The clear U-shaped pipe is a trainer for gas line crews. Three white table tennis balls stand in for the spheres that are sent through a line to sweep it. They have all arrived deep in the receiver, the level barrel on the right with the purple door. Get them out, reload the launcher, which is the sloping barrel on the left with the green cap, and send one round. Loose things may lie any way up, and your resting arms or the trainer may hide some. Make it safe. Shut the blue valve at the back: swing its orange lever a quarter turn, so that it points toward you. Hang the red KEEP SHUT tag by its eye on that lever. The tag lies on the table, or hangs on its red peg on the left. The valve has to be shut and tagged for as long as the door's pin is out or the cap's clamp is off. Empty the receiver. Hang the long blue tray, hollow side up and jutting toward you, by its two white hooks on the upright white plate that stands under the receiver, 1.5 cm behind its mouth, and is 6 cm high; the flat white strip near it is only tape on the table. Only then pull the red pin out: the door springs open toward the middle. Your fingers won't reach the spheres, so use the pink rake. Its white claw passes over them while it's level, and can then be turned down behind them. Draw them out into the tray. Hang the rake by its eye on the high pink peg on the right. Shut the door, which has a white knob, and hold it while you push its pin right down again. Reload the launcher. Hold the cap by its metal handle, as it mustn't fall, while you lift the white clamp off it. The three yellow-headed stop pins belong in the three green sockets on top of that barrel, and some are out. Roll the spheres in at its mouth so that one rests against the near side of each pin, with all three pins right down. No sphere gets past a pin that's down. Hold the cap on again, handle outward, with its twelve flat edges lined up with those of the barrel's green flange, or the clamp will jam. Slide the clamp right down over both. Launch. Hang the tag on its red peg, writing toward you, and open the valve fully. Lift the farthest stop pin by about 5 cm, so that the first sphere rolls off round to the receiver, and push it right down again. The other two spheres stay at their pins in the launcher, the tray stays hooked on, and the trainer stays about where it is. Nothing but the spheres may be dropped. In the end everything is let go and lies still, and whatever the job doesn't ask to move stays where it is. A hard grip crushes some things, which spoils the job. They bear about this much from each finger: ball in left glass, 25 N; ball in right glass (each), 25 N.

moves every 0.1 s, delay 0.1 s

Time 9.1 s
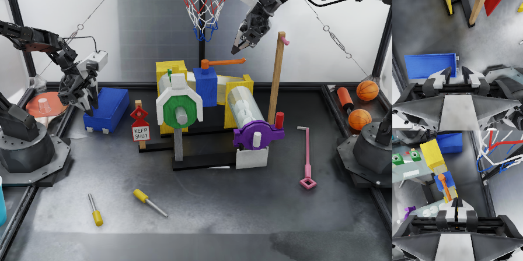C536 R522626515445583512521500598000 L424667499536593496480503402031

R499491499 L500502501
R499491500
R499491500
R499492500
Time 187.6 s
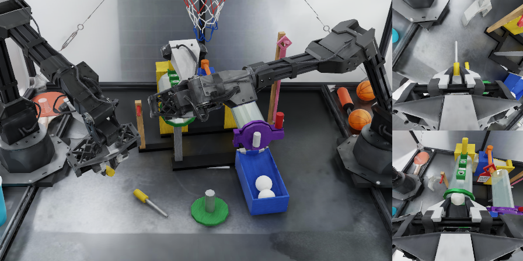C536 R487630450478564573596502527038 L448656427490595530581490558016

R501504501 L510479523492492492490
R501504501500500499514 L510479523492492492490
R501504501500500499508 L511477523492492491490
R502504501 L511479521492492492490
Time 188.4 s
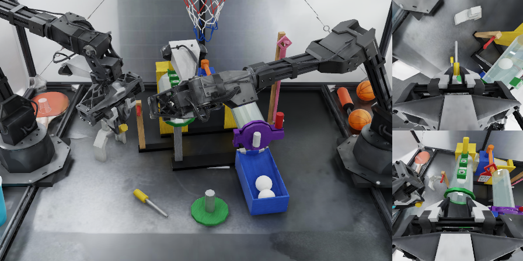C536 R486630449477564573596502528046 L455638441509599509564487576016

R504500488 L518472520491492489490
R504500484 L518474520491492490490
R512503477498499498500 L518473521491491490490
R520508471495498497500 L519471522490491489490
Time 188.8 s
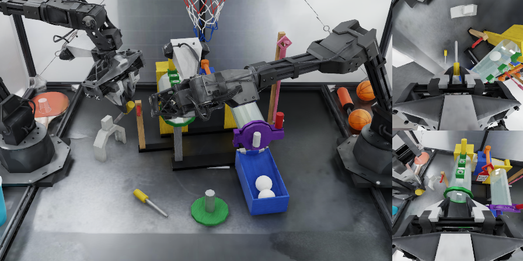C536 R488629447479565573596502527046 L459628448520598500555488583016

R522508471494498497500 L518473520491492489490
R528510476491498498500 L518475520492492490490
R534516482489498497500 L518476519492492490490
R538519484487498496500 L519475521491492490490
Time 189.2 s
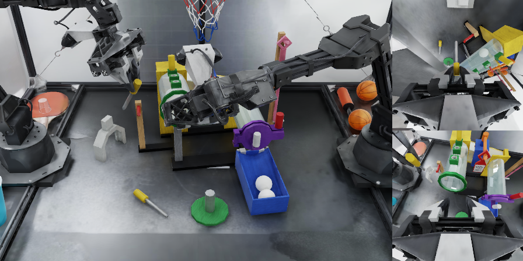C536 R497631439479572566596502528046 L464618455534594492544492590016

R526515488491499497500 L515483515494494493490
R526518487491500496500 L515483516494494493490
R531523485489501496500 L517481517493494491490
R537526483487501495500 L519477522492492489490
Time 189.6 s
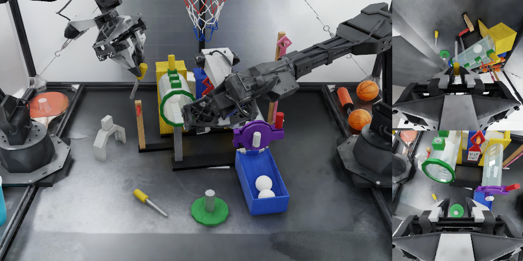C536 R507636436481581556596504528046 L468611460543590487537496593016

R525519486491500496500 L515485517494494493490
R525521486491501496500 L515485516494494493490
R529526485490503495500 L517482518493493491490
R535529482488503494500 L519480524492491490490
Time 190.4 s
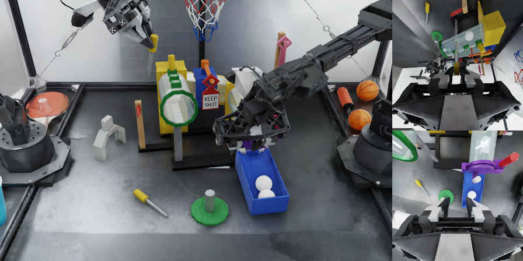C536 R524646429488593536598504521046 L474600470560578482523505597016

R526523488493503495500 L516490519494494493490
R524521495495503496500 L516492519494494493490
R523521499496503496500 L516492519493494492490
R523521501496503496500 L516492522493493492490
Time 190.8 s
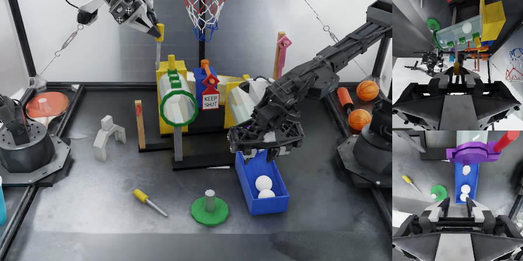C536 R533652427492596527599504516046 L478596476569570480516511598016

R520519501496503495500 L515493520494493493490
R515516501497502496500 L513496515495495495490
R510516501499502496500 L511501512496496496490
R507516502500501497500 L510505510497497497490
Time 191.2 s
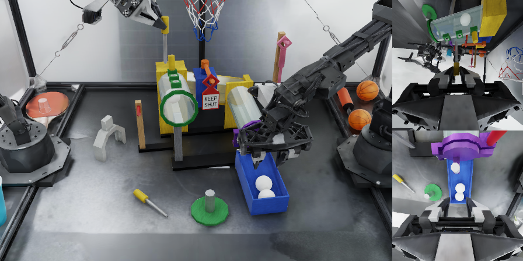C536 R537655427493597523599503515046 L481593480574564481512516598016

R505517502501501497500 L509509509497497498490
R504517502501501497500 L508513508496497498490
R504518502501501496500 L508514509496497498490
R505519502501501496500 L508515509496497499490
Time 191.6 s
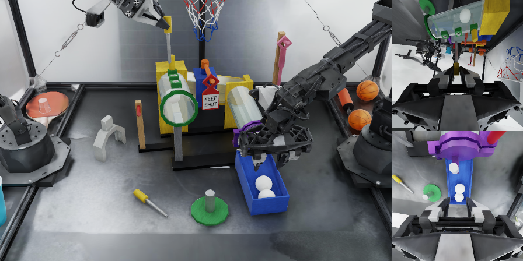C536 R537656428493597523599504515046 L482594481577561481511517598016

R505517502501501496500 L507512508497497499490
R505516501502501496500 L506509506
R505515501502501495500 L505507506
R505514501502501495500 L505507506
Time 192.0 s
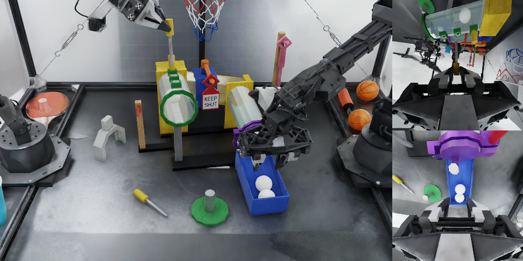C536 R537657428492597522599504514046 L483596482578560481510518598016

R506514501502501496500 L504506506
R505513501501501496500 L504507505
R505513501501501496500 L504507506
R505513501501501496500 L504506506
R505513500501501496500 L504506506
R506513500502500495500 L504506506
R506513501502501495500 L504506505
R506512501501501496500 L504506505
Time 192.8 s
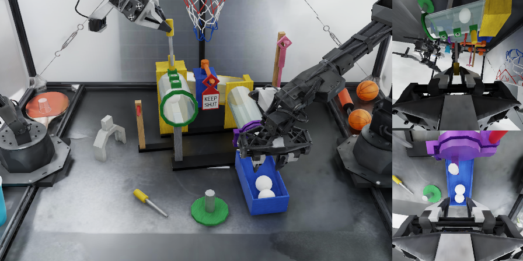C536 R537658428493597523599504514046 L483597482578560481509519598016

R505512501501501496500 L503504503
R505513500501501496500 L501502501
R505512500501501496500
R505512500501501496500
R505512500501501496500
R505512500501501496500
R505517501501501495500 L502505499500501501490
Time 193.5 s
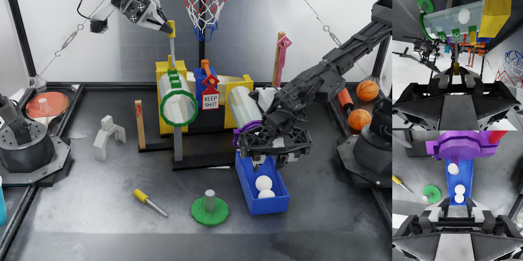C536 R537658428493597523599504514046 L484598483578560481509520598016

R505519503502500496500 L503510497
R504519503501500497500 L502513496
R504519504501500497500 L502513494
R504520504501501497500 L501513493
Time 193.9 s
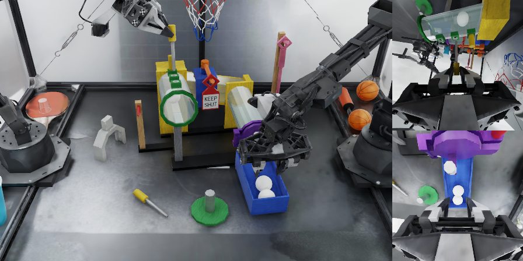C536 R538662429496597523599501514046 L484601484577561482508519598017

R504520505501501497500 L501513492
R504520505 L501518491
R504519505 L502527490
R503517504 L502532491
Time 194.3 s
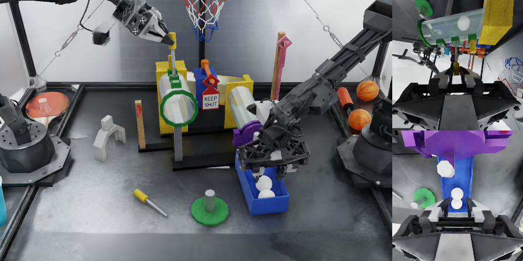C536 R539668430497597523599500514046 L484606482578560481508520598017

R503515504 L502530493499501501490
R504513503502500497500 L502525494
R503512503 L502521495
R503511502 L502518495
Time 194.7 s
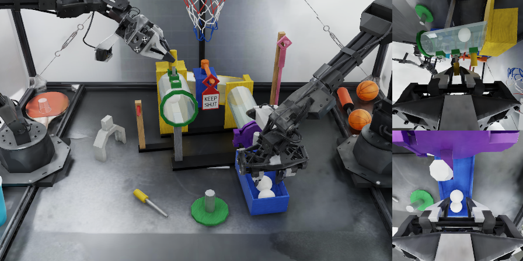C536 R539671431498597524599499514046 L484616480577561480509521597016

R503510503 L502515495
R504508502 L501510496
R504508502 L502508497
R505509502 L502509496
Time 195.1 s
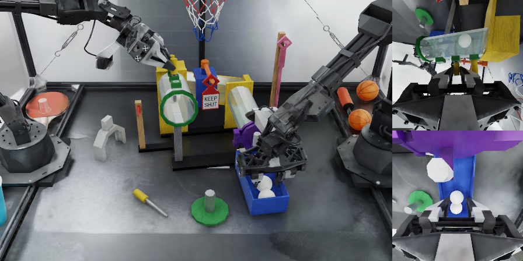C536 R539673431497597524599499514046 L485621479577560480509521597016

R505510503 L502509496
R505509503501501497500 L501506497
R505509503501501497500 L500503498
R505509502501501497500 L499501498501500500490
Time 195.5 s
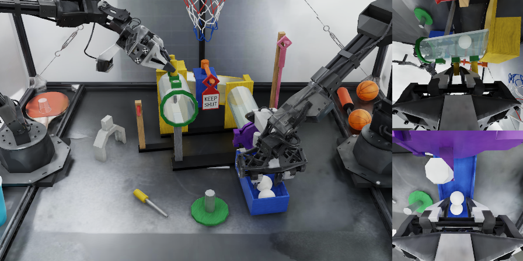C536 R539673431497597524599499514045 L485621479578560480509521597016

R505508502 L499501498
R506507502 L499502499
R506507502 L499503498
R506507501 L499502498
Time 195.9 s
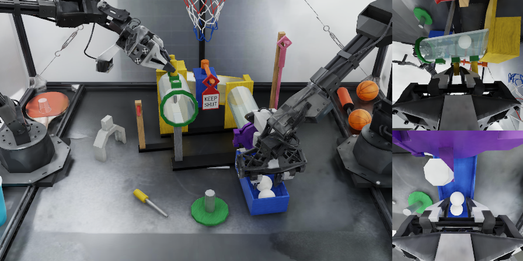C536 R538674431498597524599499514045 L484621479578560481509520598016

R505506502 L499502498
R505506502 L499502498
R506507502 L499502498
R506507501 L499502498
R506507501 L499502498
R505506502 L500502499
R506507502 L500502499
R506507502 L500502499
R506507501 L500502499
R503504500500500499500 L500502499
R501501500500500500500 L500502499
R502501500500500500494 L500502499500500501521
R503501501500500499494 L500502499500500501521
R502501501500501500488 L500501499500500500516
R502501501500500500488 L501497499
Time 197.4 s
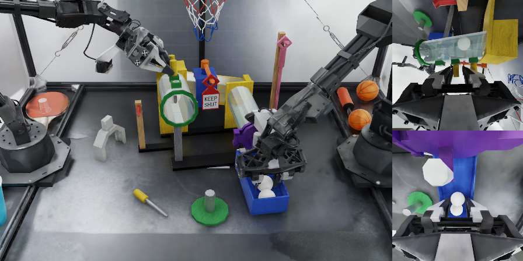C536 R539674431497597524599499514039 L484623479577561481509519598034

R502501501500500499488 L501496499
R502501501500500499494 L501495499
R502501500500500499494 L501495499
R502491498501500499494 L495488501
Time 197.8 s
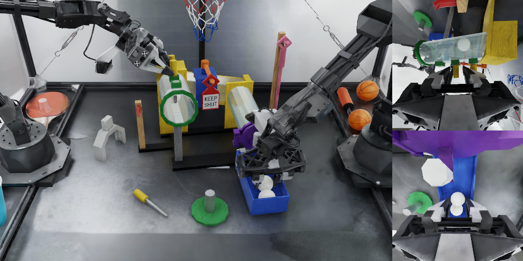C536 R539674431497597524599499514038 L484623479577561482508519598036

R503481495501500499504 L488481503
R499469490 L481479498500502501500
R496462485500498501500 L477480495500503503500
R495463483 L479481492501504503500
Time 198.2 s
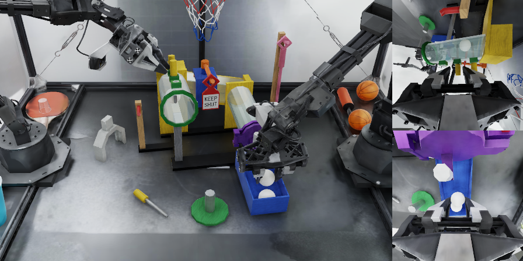C536 R539666430498597525599498512038 L478621477573564478511520597036

R486467483504495502500 L483491485502505504500
R476470483506494502500 L485501480503506506500
R471472483508492502500 L486508473503508508500
R480484488506494501500 L491507479502507506500
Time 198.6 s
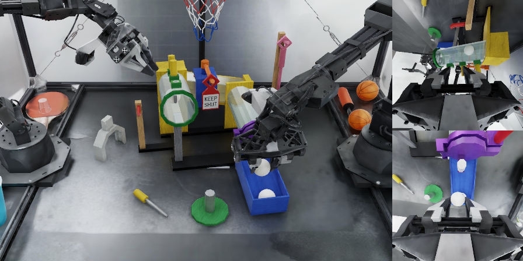C536 R532654425494595530598500517038 L471621471566571476516518597036

R480483495508495502500 L490511479502507506500
R476479499510494502500 L488516477503507506500
R471473501511493503500 L485521471503509508500
R480481500508495502500 L490514479502507505500
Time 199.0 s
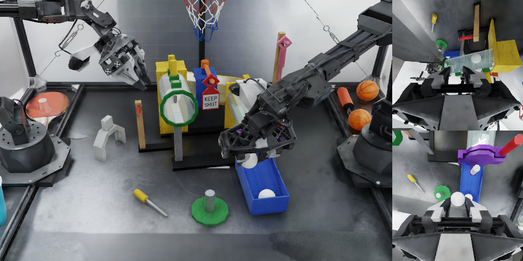C536 R525648425490592538597501522038 L467627464558577473523516596036

R479482502509495502500 L490515481502507505500
R475480505511495502500 L489519479503507506500
R469475508513495503500 L487524473505509508500
R479483505509497502500 L491516480503507505500
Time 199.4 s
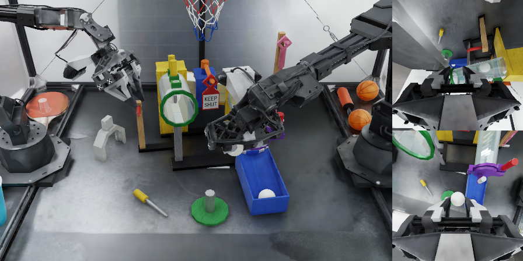C536 R515640427485586549596501528038 L462635456547583472532514594036

R476484507509498503500 L493518482503507505500
R470483510512499503500 L493523482504507506500
R464479513514499504500 L491528476506510507500
R475486509510499503500 L494518482504507504500
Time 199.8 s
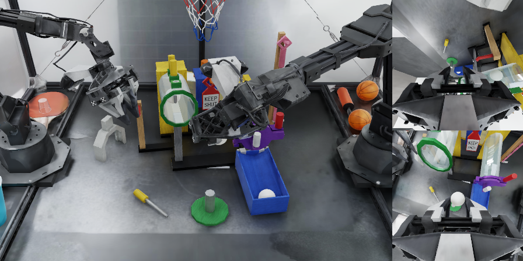C536 R506634430481578560595500530038 L459643449538588473540511591036

R473487508509501503500 L496519484504507504500
R467488508510502503500 L497522483505508505500
R461487510513502504500 L496528479506510506500
R473490508509502503500 L497518485504507504500
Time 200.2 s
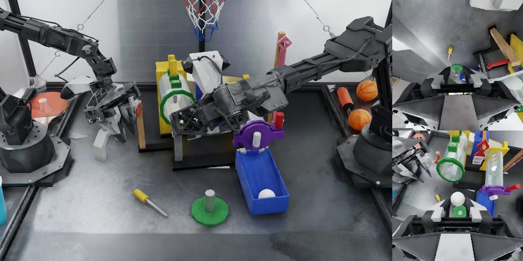C536 R495630433479569569596500529038 L457652443530592475549508587036

R482495516506502502500 L500521485505508504500
R485498522504501502500 L503527483507510505500
R486499521503500502500 L503524482507510505500
R491498515 L508521483507510504500
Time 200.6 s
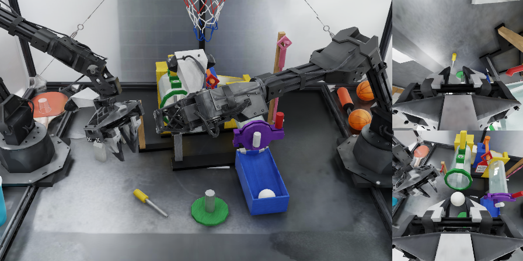C536 R490630439479565573596500527038 L456661438521596479558505582036

R496499505 L514518485506510503500
R498499499 L516515486506510501500
R499499498 L514508490504507500500
R499498498 L512506492502505499500
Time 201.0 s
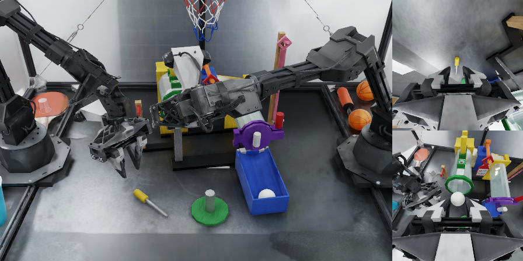C536 R489630441479565573596501527038 L459668434514598485566502575036

R499498498 L511506495501503499500
R499498498 L510506495
R499498498 L509504495
R499498498 L509503495500502498500
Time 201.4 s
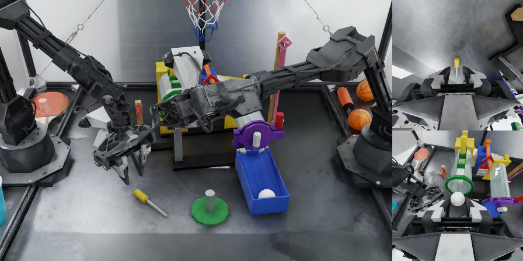C536 R489630441479565573596500527038 L460672434513598486567501574036

R499498498 L508502495
R499498498 L508502495500502498500
R500498498 L508502495
R500499498 L508499495
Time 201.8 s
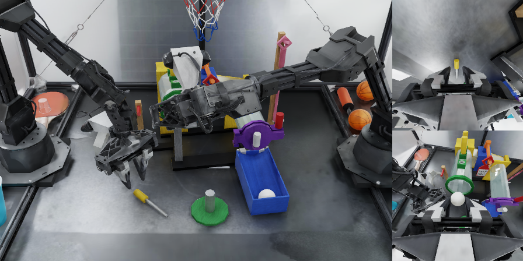C536 R489630441479564574596500527038 L461675433512598487568501573036

L507496496
L507495497
L506494497
L506494497
L506494497
L506494497
L506494497
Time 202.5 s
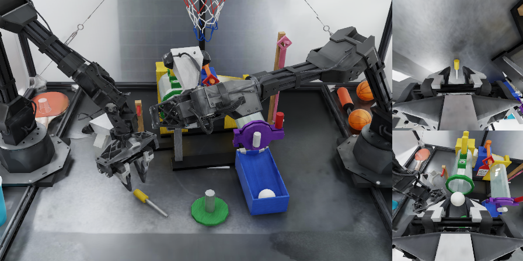C536 R489630440479564574596500528038 L461676433512598487569501573036

L505495497
L504496498
L502498499
L502498500
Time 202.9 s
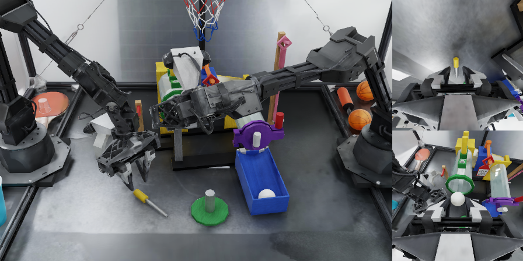C536 R489630440479564574596500528038 L462675432514598487569500572036

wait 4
R498496509499501501500
R497494518499501502500
R497495522 L499508498500500500500
R497496524 L499516497500499501500
R498499520 L497521497500498502500
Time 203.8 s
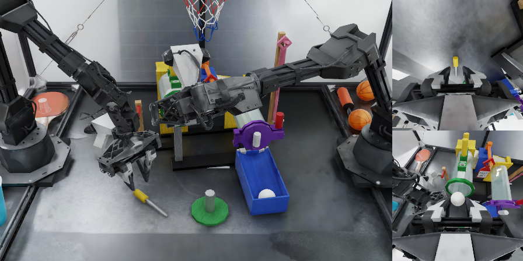C536 R488630445478564573596501528038 L464675432515598486569499572036

R499498513 L494518499501498503500
R499497510 L493517500501499503500
R499497510 L492517501501500503500
R499498511 L492518501501500503500
